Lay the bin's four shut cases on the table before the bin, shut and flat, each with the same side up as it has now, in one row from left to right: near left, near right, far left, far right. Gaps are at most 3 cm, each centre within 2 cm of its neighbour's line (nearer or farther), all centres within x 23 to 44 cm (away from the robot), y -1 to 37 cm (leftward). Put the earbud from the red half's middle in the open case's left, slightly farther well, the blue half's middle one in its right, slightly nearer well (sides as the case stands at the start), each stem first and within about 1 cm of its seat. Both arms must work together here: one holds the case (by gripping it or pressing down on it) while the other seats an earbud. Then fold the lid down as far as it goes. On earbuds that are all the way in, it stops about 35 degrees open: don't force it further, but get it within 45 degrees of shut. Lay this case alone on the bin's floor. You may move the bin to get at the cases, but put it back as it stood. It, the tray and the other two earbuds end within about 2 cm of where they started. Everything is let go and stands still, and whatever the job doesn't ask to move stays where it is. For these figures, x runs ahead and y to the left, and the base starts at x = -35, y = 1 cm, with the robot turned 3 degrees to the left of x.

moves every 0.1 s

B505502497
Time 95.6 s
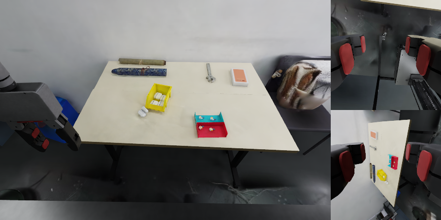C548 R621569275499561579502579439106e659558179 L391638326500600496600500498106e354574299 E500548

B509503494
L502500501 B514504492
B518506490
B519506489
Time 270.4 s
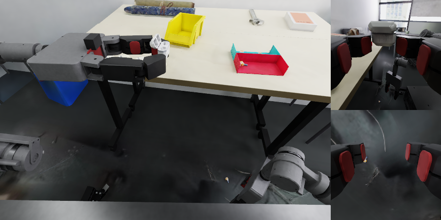C548 R592721305500600501431500428106e637620254 L499548340600501493493500400035e379596300 E500548

R500503500e500504502 L500503500e499504501
R500503500e500505502 L500503500e500504501
R500503500e500506503 L500502500e500504501
R500503500e500507503 L500503500e499505502
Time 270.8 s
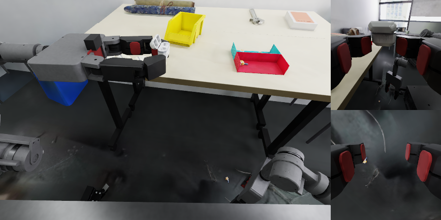C548 R592722305500600500431500428106e637620254 L499549340600501493493499400035e379597300 E500549

R499504500e499505502 L500504499e499505500
R499503500e500503502 L500502500e500503500
R500503500e500504502 L500502500e500503501
R500503500e500505502 L500503500e500504501
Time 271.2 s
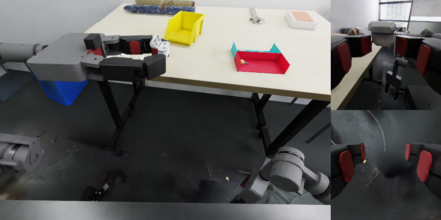C548 R591721305500600501431500428106e637620254 L500549340600501493493499400035e379597300 E500548

R500503500e500506502 L500503500e499505501
R500503500e500506503 L500503500e499505501
R500503500e500505502 L500505500e500504500
R500503500e499503501 L500503500e500503500
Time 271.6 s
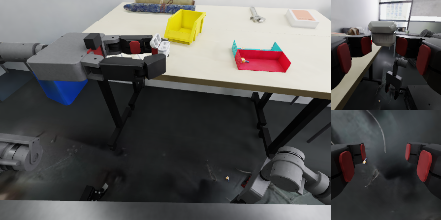C548 R592722307500600500431500428106e638621256 L500549342600501493493499400035e379597302 E500548

R500503501e499504502 L500503500e500503500
R500503500e500504502 L500503500e500504501
Re500504502 Le500503501
Re500504503 Le499502501
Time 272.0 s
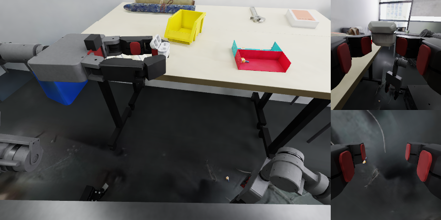C548 R592723307500600501431500428106e637621257 L500550342600501493493499400035e379598302 E500548

Re500504503 Le499502502
Re500504503 Le499502502
Re500504503 Le499502502
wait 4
R500503507500503500500
R500505514500505500500
R500509527500510500500
R501512537500514500500
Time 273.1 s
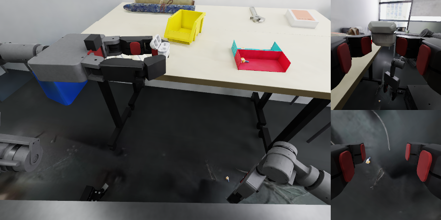C548 R593726315500600500424500436106e634621261 L500550342600501493493499400035e379598302 E500548

R500513543500516500500
R500515544500517500500
R499514539500513500500
R500513534500509500500
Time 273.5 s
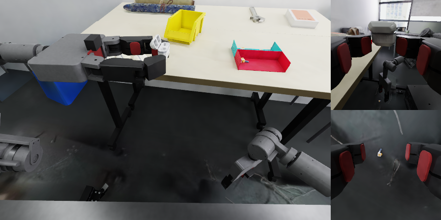C548 R594732332501600500412501453106e626620271 L500550342600501493493499400035e379598302 E500548

R501513527500505501500
R501512521
R500509513
R499506509
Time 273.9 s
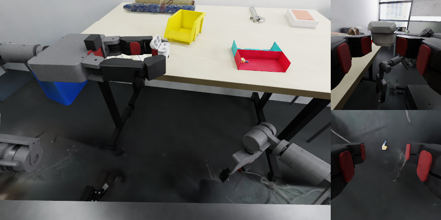C548 R594736339500600500410500456106e622618277 L500550342600501493493499400035e379598302 E500548

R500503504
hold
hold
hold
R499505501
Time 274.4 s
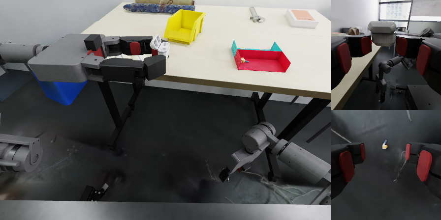C548 R594737340500600500410500456106e622618278 L500550342600501493493499400035e379598302 E500548

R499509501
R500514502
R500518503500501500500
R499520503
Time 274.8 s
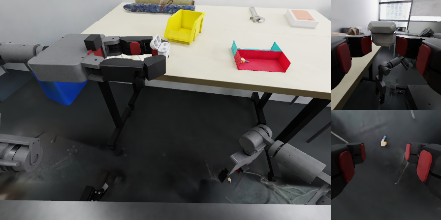C548 R595743341500600500410500457106e619618278 L500550342600501493493499400035e379598302 E500548

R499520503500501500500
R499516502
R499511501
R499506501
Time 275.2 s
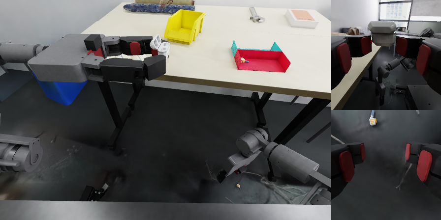C548 R595749342500600500409500457106e616618279 L500550342600501493493499400035e379598302 E500548

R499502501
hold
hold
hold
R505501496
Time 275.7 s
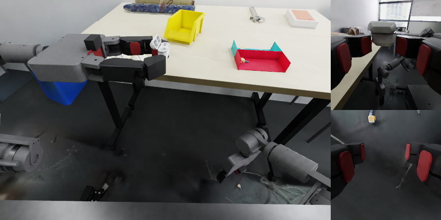C548 R594749342500600500410500457106e616618279 L500550342600501493493499400035e379598302 E500548

R510500492500498500500
R518501486500496500500
R522501483500494500500
R525501481500494499500
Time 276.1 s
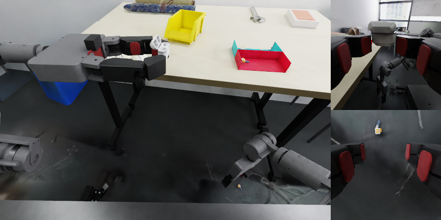C548 R601749336500600500413500451106e623620274 L500550342600501493493499400035e379598302 E500548

R525500481500494499500
R520501485500495500500
R515501489500496500500
R508500495
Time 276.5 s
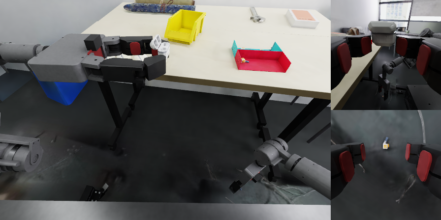C548 R609749330501600500416500446106e630620268 L500550342600501493493499400035e379598302 E500548

R502501498
hold
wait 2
R500503500
R499507499
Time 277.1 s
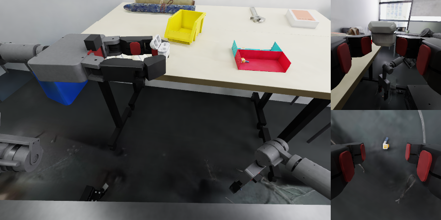C548 R609749330500600500416500445106e630620267 L500550342600501493493499400035e379598302 E500548

R499509499
R499510499
R499508500
R499506500
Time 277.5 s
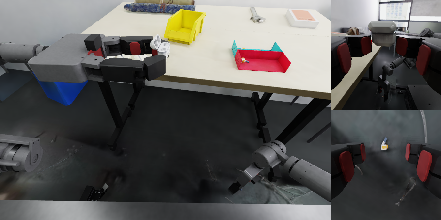C548 R608753330500600500416500446106e629621267 L500550342600501493493499400035e379598302 E500548

R500505500
R500504500
R500503500
R500503500
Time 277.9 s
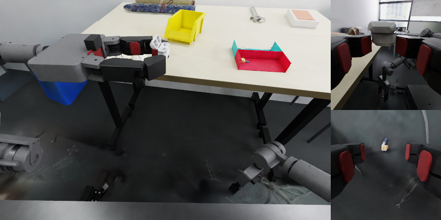C548 R609754330500600500416500446106e629621268 L500550342600501493493499400035e379598302 E500548

R500502500
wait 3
R500501500
R500502500
R499502500
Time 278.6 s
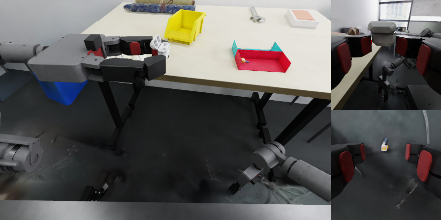C548 R608755330500600500416500446106e628621268 L500550342600501493493499400035e379598302 E500548

R500502500
R500502500
hold
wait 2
R500502500
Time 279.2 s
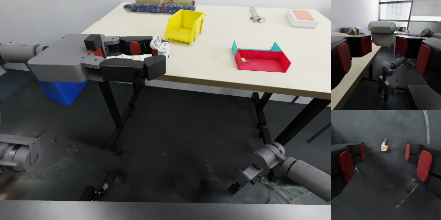C548 R608755330500600500416500446106e628621268 L500550342600501493493499400035e379598302 E500548

R500503500
R500503500
R500503501
R500502501
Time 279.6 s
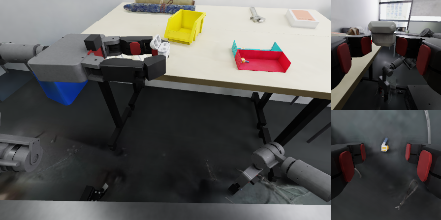C548 R609756330500600500417500445106e628621268 L500550342600501493493499400035e379598302 E500548

hold
hold
hold
R500500500500501500495
R499499500500501500495
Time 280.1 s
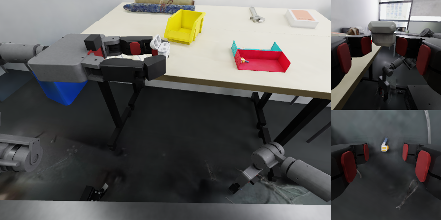C548 R608756330500600500416500446097e627621268 L500550342600501493493499400035e379598302 E500548

R500500500500501500489
R500501500500501500489
R500501500500500500489
R500501500500500500489
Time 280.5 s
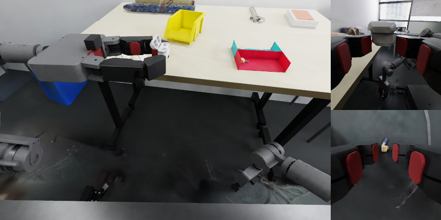C548 R608756330500600500416500446060e627621268 L500550342600501493493499400035e379598302 E500548

R500502500500500500489
R500503499500500500489
R500504499500500500490
R500504500500500500489
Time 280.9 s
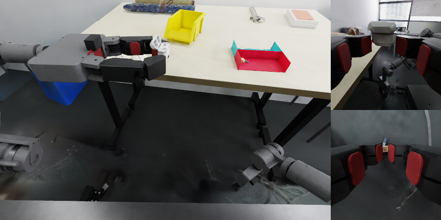C548 R608757330500600500416500446023e627621268 L500550342600501493493499400035e379598302 E500548

R500504501500500500494
R500504500500500500489
R500503500500500500496
R500502500
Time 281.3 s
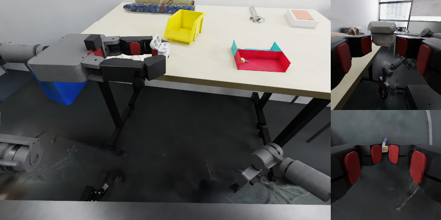C548 R608758330500600500416500446003e626621268 L500550342600501493493499400035e379598302 E500548

R500502500
R500502501500500500505
hold
hold
